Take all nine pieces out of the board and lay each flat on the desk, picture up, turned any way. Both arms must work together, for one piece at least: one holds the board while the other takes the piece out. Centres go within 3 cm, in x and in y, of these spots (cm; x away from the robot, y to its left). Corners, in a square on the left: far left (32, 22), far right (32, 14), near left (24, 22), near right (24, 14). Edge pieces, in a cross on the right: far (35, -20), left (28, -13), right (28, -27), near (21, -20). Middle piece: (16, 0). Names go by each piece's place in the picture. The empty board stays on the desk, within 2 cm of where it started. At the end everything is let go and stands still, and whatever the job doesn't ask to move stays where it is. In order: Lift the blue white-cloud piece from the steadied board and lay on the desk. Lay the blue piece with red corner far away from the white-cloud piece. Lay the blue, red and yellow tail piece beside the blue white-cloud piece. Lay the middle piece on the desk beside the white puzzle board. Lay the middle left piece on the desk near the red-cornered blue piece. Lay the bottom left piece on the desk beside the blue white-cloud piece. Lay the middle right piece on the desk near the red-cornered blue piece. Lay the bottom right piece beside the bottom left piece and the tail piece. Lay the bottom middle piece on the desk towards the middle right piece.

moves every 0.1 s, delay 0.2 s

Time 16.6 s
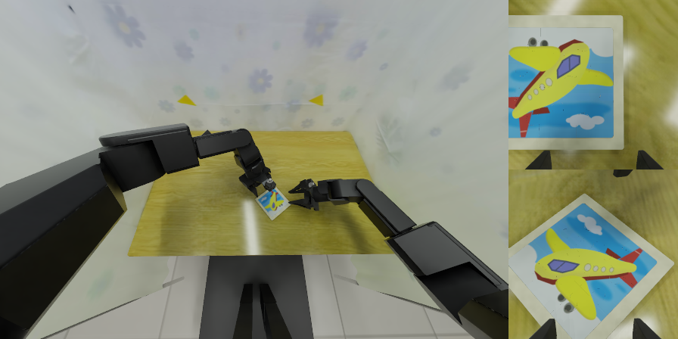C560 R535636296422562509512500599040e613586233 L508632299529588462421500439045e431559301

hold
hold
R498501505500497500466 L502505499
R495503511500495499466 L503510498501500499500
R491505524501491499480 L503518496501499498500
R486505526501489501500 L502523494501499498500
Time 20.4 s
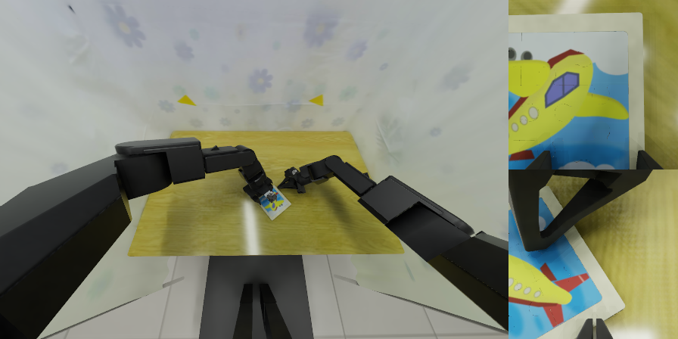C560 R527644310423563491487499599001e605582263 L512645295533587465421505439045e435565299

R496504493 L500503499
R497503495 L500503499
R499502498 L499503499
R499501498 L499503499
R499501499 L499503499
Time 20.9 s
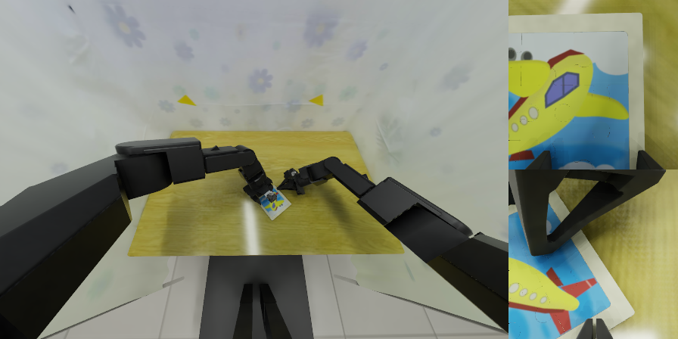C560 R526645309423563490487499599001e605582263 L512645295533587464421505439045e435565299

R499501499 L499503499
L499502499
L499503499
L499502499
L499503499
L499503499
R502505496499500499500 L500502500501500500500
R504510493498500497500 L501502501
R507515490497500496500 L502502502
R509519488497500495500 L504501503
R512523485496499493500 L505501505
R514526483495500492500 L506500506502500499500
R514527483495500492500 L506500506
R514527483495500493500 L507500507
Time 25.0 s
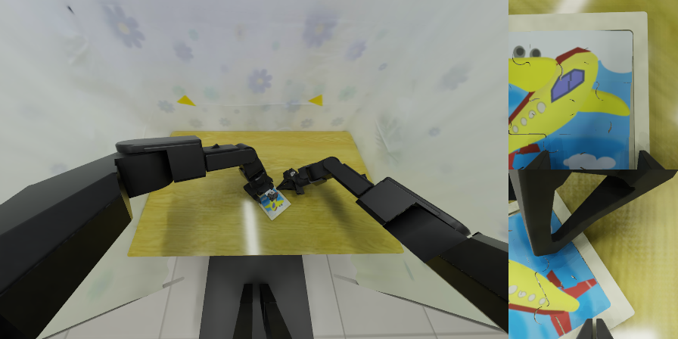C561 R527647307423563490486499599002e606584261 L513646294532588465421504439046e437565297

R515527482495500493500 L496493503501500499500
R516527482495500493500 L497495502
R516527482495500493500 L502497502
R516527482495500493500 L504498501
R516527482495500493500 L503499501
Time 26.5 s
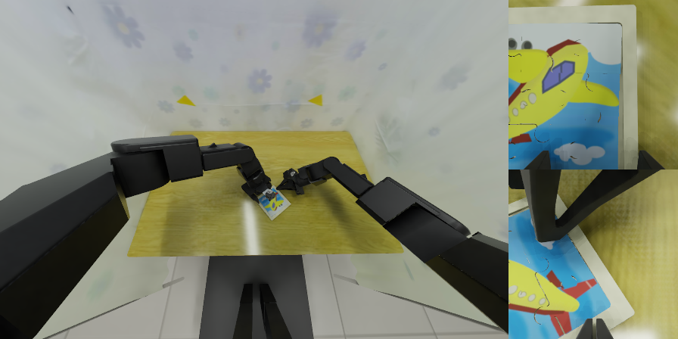C561 R527647307423563490486499599002e606584261 L511645295532588465421504439046e436565297

R516527482495500492500 L501499500
R516526482495500493500 L502499500
R516526482495500493500
R516527482495500493500
R516527482495500492500 L502502499
R516527482495500492500 L503504498
R516526482495500493500 L505506497
R516527482495500493500 L504508496499501501500
R516527482495500493500 L501510497
R516527482495500492500 L497511500
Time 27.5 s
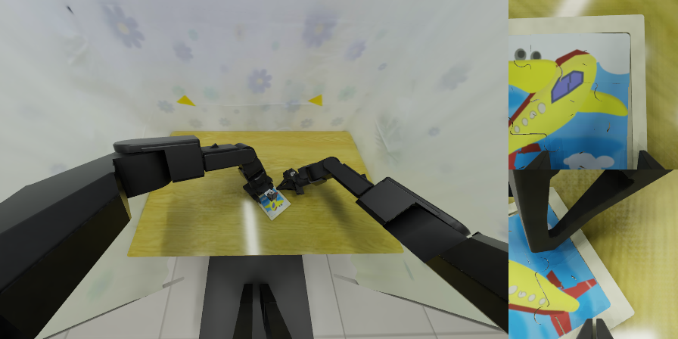C561 R527647307423563490486499599002e606584261 L514645294533588465421506439046e437565297

R516527482495500492500 L493511500
R516526482495500493500 L493510499
R516527482495500493500 L494509499
R516527482495500492500 L494508499
R516527482495500492500 L494508499
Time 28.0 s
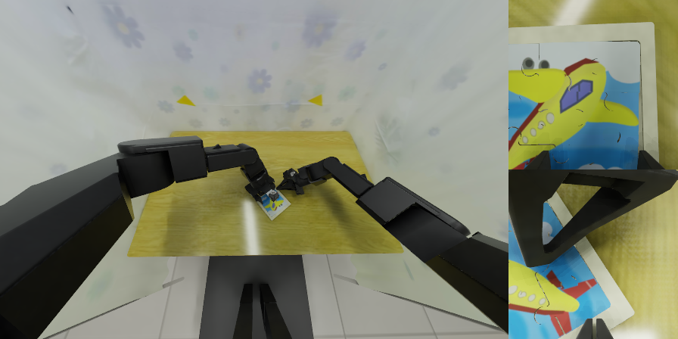C561 R527647307423563490486499599002e606584261 L515646294534587465421506440046e438566297

R516526482495500493500 L496506499
R516526482495500493500 L498504499
R516527482495500493500 L499502499
R516527482495500493500 L499502499
R516527482495500492500 L499502499
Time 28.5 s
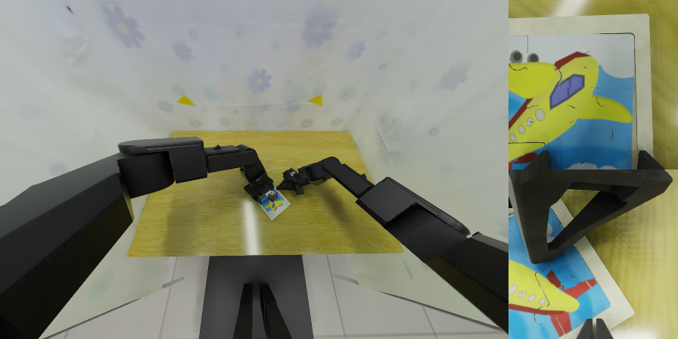C561 R527647307423563490486499599002e606584261 L514647294532588464420505440046e438566297

R516527482495500492500 L499502499
R516526482494500493500 L499502499
R516526482495500493500 L499502499
R516527483495500493500
R516527482495500493500
R516527482495500492500
R516527482495500492500
R516526482495500492500
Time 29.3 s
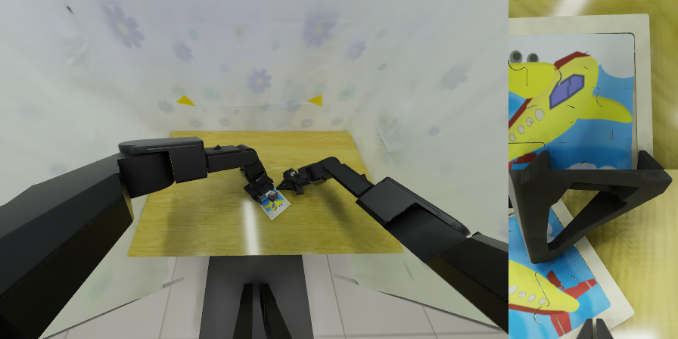C561 R527647307423563490486499599002e606584261 L514647294532588464421505440046e438566297

R516526482495500492500 L501501500
R516526482495500493500 L502501502
R516526482495500493500 L504500503501500499500
R516527482495500493500 L506499505
R516526482495500493500 L508499506
R516527482495500492500 L509498508
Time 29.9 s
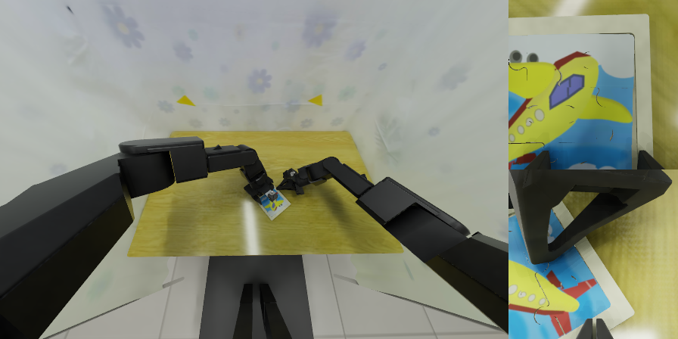C561 R527647307423563490486499599002e606584262 L514647294532587464421504439046e439566298

R516527482495500492500 L509498509
R516526482495500493500 L509498509503500498500
R516526482495500493500 L509498509503500498500
R516526482495500493500 L509498510503499498500
R516526482495500493500 L509498510504499498500
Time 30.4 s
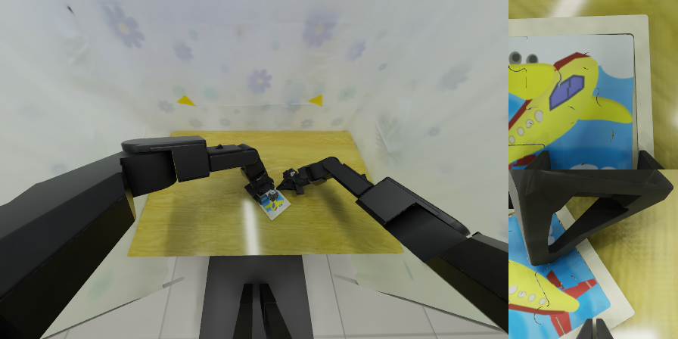C561 R527647307423563489486499599002e606584261 L514647294531587462420503440046e440566298

R516527482495500493500 L509498511504499498500
R516527482495500493500 L509498510503499498500
R516526482495500493500 L509498510503499498500
R516527482495500493500 L509498511504499498500
R516527482495500493500 L509498510504499498500
R516527482495500493500 L508498510504499498500
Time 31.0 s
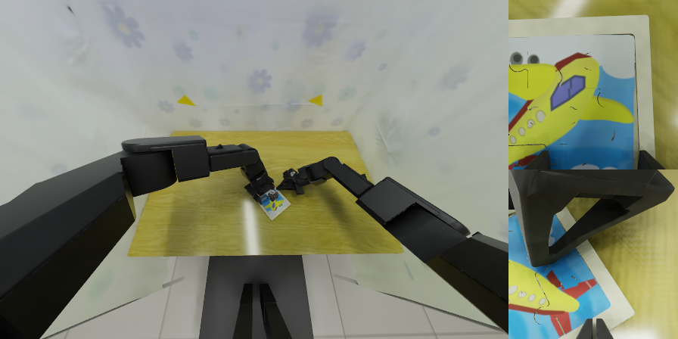C561 R527647307423563489486499599002e606584261 L514647294532587462420503440046e440566298

R516527482495500492500 L508498510504499498500
R516527482495500492500 L508498510504499498500
R516526482495500493500 L508498510504499498500
R515526482495500493500 L509498511504499498500
R516527482495500493500 L510498512504499498500
R515526482495500493500 L511497512504499498500
R516527482495500493500 L511497513504499498500
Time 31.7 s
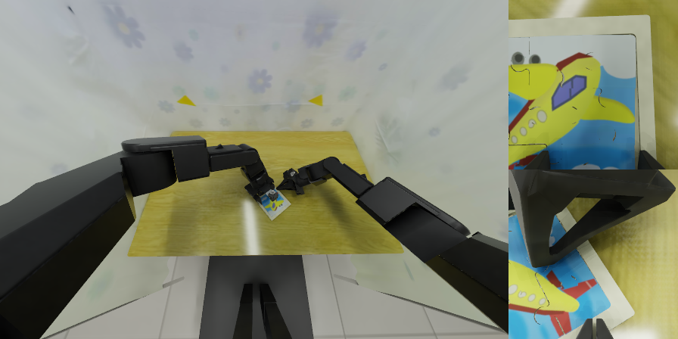C561 R527647307423563489486499599002e606584261 L515647294532587462420504440046e440566298

R515526482495500493500 L512497514504499498500
R515526482495500493500 L510495513503499497500
R515526482495500493500 L510495513504499497500
R515526482495500493500 L510496512504499498500
R515526482495500493500 L510495512504499498500
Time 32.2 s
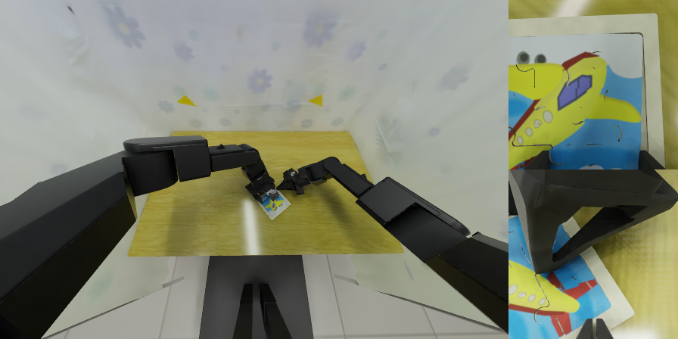C561 R527647307423563489486499599002e606584261 L515648295532587462420504441046e441565298

R515527482495500493500 L510495513504499498500
R515526482495500493500 L510495512504499498500
R516526482495500493500 L510496512504499498500
R515526482495500493500 L510496512503498498500
R515526482495500493500 L510495512503498498500
R515527482495500493500 L510495513504498498500
R515526482495500493500 L510493513504499497500
R515527482495500493500 L510490513504499497500
R515526482495500493500 L510487513504499496500
R515526482495500493500 L511485511504499496500
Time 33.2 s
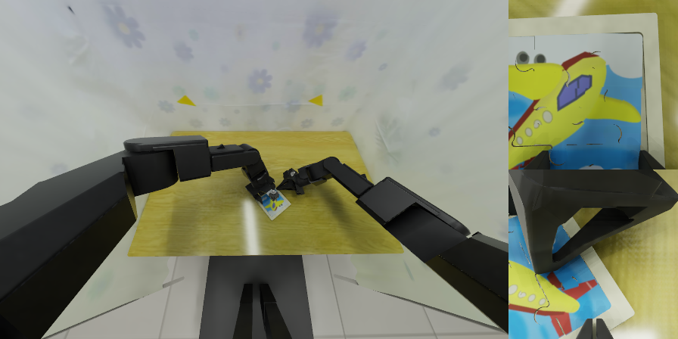C561 R527647307423563489486499599002e606584261 L515648295532587463420504441046e441565298

R515526482495500493500 L510482511504499496500
R515526482495500493500 L510479511504498495500
R515526482495500493500 L512477511503498494500
R515526482495500493500 L513477509502499494500
R516526482495500493500 L514480508503499495500
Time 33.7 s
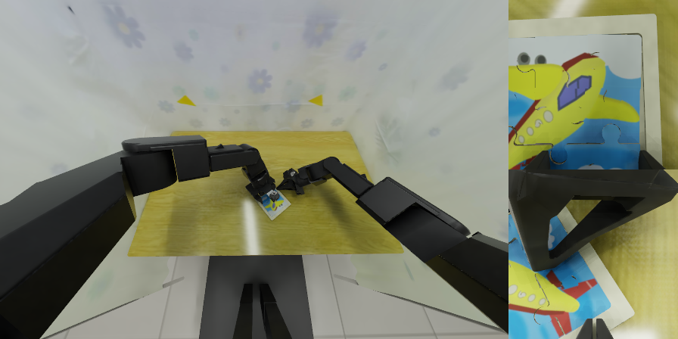C561 R527647307423563490486499599002e606584261 L515647295532588465420505440046e440565298

R515526482495500493500 L515481507503499495500
R515526482495500493500 L515483505502499495500
R516526482495500493500 L516484503502499495500
R516527482495500493500 L516485502502500495500
R515527482495500493500 L517487501501500494500
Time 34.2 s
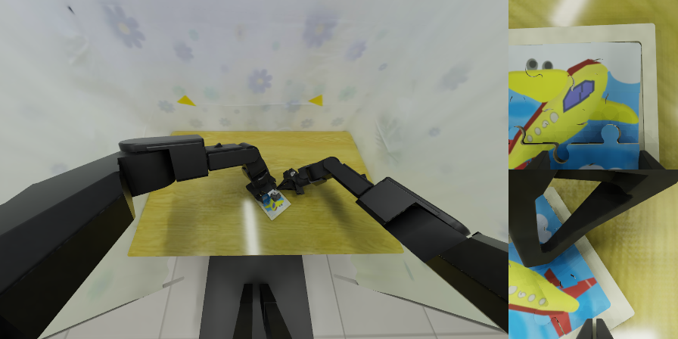C561 R527647307423563490486499599002e606584261 L516644294531589467420506440046e439566298

R515527482495500493500 L515490501501500495500
R516527482495500493500 L514492501502499495500
R516527482495500493500 L512493501502500495500
R516527482495500492500 L510494500501500495500
R516527482495500492500 L506494502502500497500
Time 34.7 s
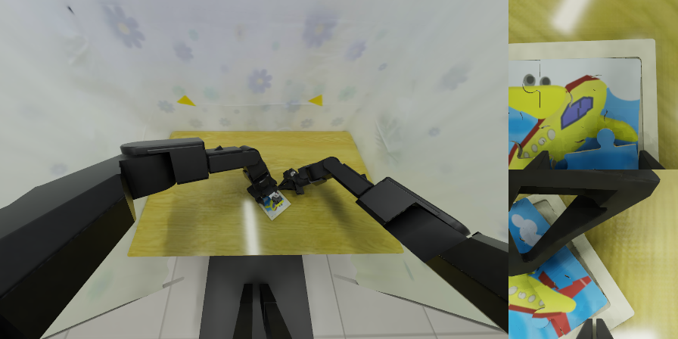C561 R527647307423563490486499599002e606584261 L517645292533588466420506440046e439567297

R516526482495500493500 L503496502502500497500
R516526482495500493500 L501495501502500497500
R516526482495500493500 L499495501502499497500
R516526482495500493500 L498494499
R516527482495500493500 L496494498
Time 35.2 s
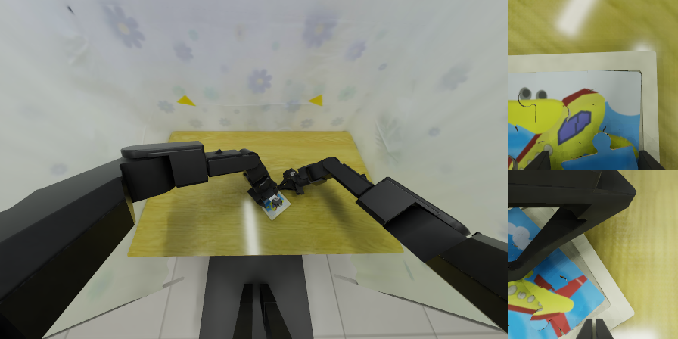C561 R527647307423563490486499599002e606584261 L518646290535588467421509440046e438568296

R516527482495500493500 L497491500
R516527482495500492500 L498489501
R516527482495500492500 L501489503502499501473
R516527482495500493500 L503489505504498503473
R516526482495500493500 L507486507508496505486
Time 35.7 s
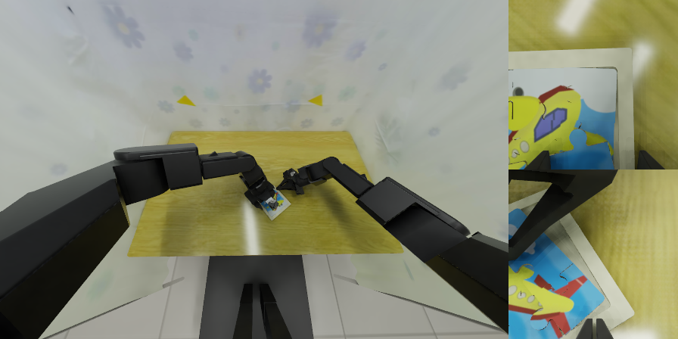C561 R527647307423563490486499599002e606584261 L514647289533589468421508439039e435569295

R516527482495500493500 L509484506510495508500
R516527482495500493500 L513483504510495508500
R516527482495500492500 L513483505510495508500
R516527482495500492500 L511484507511495508500
R516526482495500493500 L509485506511495509500
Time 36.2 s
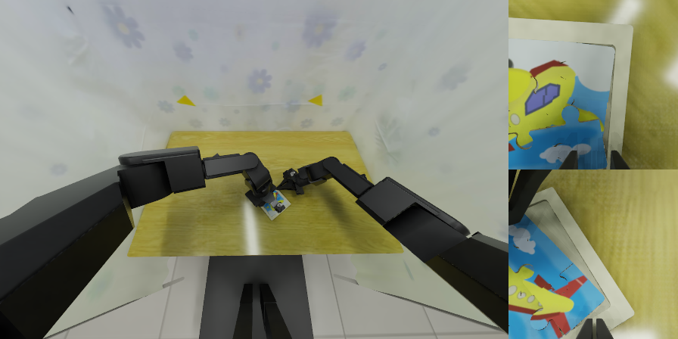C561 R527647307423563490486499599002e606584262 L513645290515597484426501433017e437571293

R516526482495500493500 L508488501508497508500
R516526482495500493500 L508490500507499506500
R516526482495500493500 L508494500504500502500
R516526482495500493500 L510497498
R516527482495500493500 L507498500
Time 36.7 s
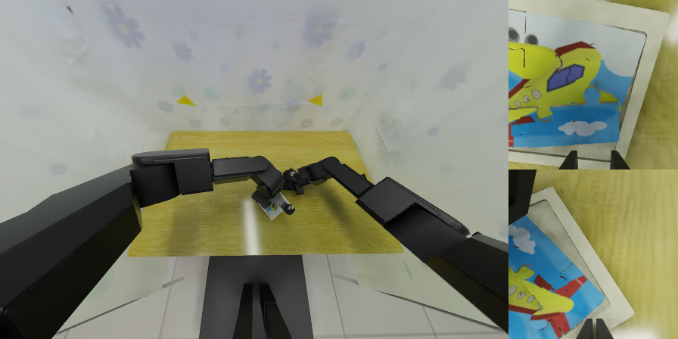C561 R527647307423563490486499599002e606584262 L514642292498600500432498426017e442572294

R516527482495500493500 L506500500
R516527482495500493500 L505501500e504495505
R516527482495500492500 L506501500e505494506
R516527482495500492500 L504500503
R516526482495500493500 L505496509
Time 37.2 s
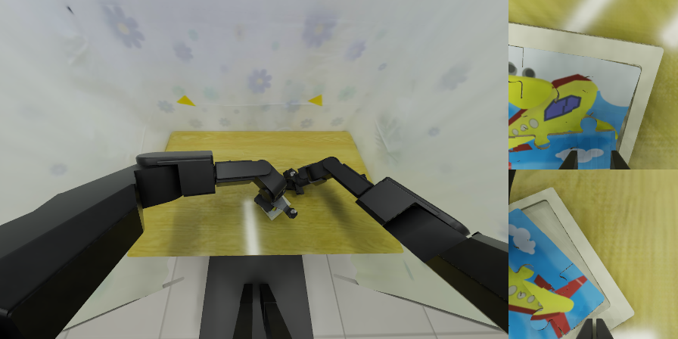C561 R527647307423563490486499599002e606584262 L516645288499600498431498427017e444573294

R516526482495500493500 L503495510
R516527482495500493500 L503495509
R516526482495500493500 L503494509
R516527482495500493500 L503494509
R516527482495500493500 L503494508
R517527482495500492500 L503495506
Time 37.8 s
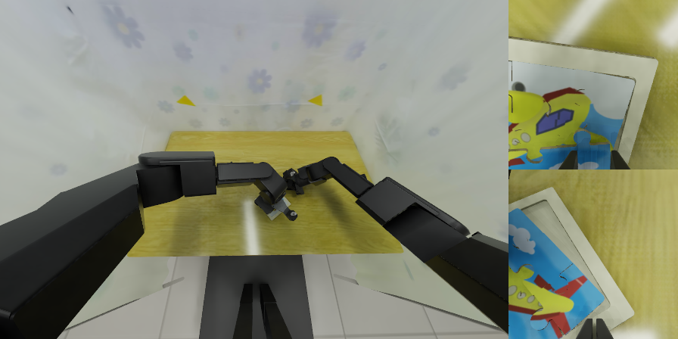C561 R527647307423563490486499599002e606584262 L516645288499600498431498427017e445573294

R516527482495500492500 L503497503
R516526482495500493500 L502498502
R516526482495500493500 L501499501
R516527482495500493500
R516527482495500493500
R516527482495500492500
R517527482495500492500 L502502500501498499500
R516526482495500493500 L503504498
R516526482495500493500 L504505494499497500500
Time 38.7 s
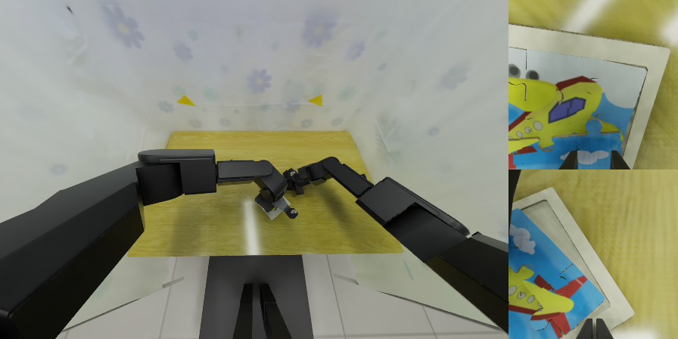C561 R527647307423563490486499599002e606584262 L517644290499600500432500427017e445572295

R516527482495500493500 L504507492499496500500
R516527482495500493500 L506508489498497499500
R517527482495500493500 L505508490498497499500e504504498
R517527482495500492500 L504508493499497500500e505502500
R517527482495500492500 L501510492499499502500
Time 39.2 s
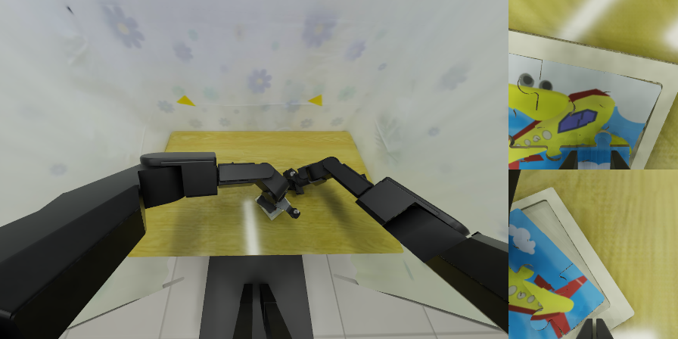C561 R527647307423563490486499599002e606584262 L519645290502600501438502422017e446573294

R516526482495500493500 L499510494
R517527482495500493500 L498510495
R517527482495500493500 L496509496
R517527482495500492500 L497508495
R517527482495500492500 L497508495
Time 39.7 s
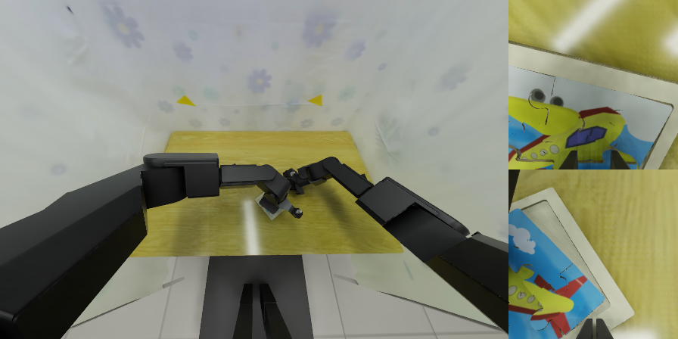C561 R527647307423563490486499599002e606584262 L520646289501600502439502421017e447574294

R516526482495500493500 L497508495
R516526482495500493500 L498506495
R517527482495500492500 L499504496
R517527482495500492500 L500502498
R516526482495500493500
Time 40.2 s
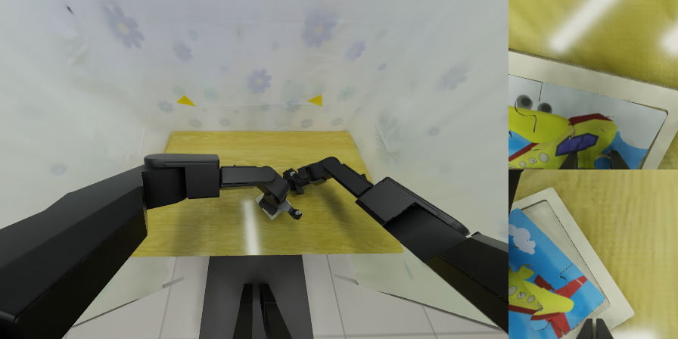C561 R527647307423563490486499599002e606584262 L520648288500600501438501421017e447574293

R516526482495500493500
R516527482495500493500
R517527482495500493500
R517527482495500492500 L500504500
R517527482495500492500 L500506500
R516526482495500493500 L499505500
R516526482495500493500 L499504499
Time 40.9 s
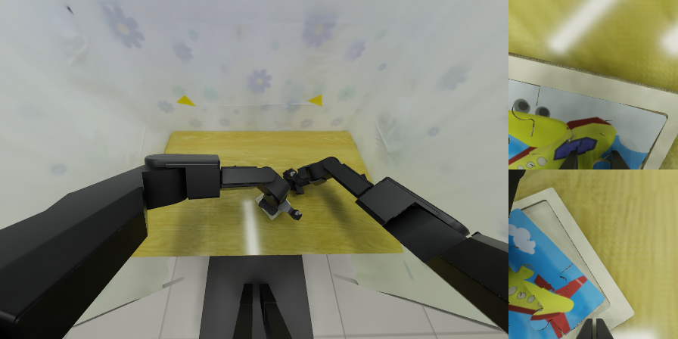C561 R527647307423563490486499599002e606584262 L520648288500600501438501421017e448574293

R517527482495500492500 L499504499500499500490
R517527482495500492500 L499504499500499500490
R516526482495500493500 L498504499500499500495
R516526482495500493500 L498504500
R516527482495500493500 L498504500
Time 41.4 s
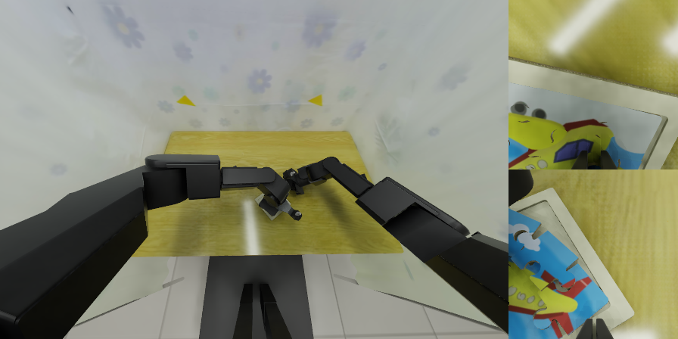C561 R527647307423563490486499599002e606584262 L520648288501600501438501422006e448574293

R516527482495500493500 L497504500
R517527482495500492500 L498504501500499500507
R517527482495500492500 L498504501
R516526482495500493500 L498502501
R516526482495500493500 L498500502
R516527482495500493500 L498497502
R516527482495500493500 L498495502
R517527482495500492500 L500490502e499492507
R517527482495500492500 L501485502e498489509
R516526482495500493500 L499484504
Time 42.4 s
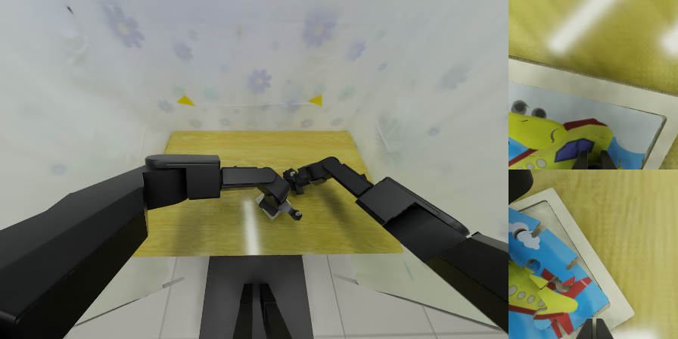C561 R527647307423563490486499599002e606584262 L520648288500600500439500421006e448574293

R516526482495500493500 L500486503
R517527482495500492500 L498492501
R516527482495500493500 L499494502
R516526482495500493500 L498495503
R517527482495500492500 L499495503
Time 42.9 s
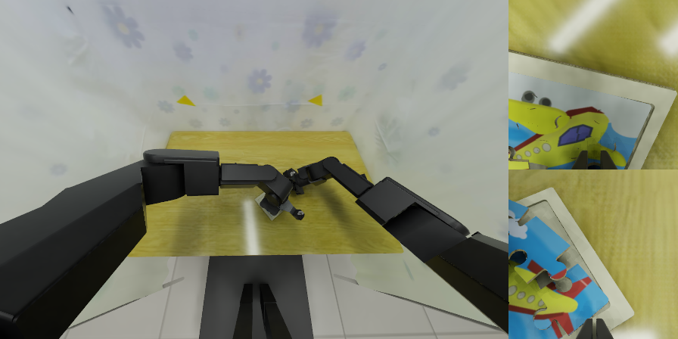C561 R527647307423563490486499599002e606584262 L520644287500600500439500421006e448572295

R517527482495500492500 L498496504
R516526482495500493500 L499496504
R516526482495500493500 L499497503
R516527482495500493500
R516527482495500493500
R517527482495500492500
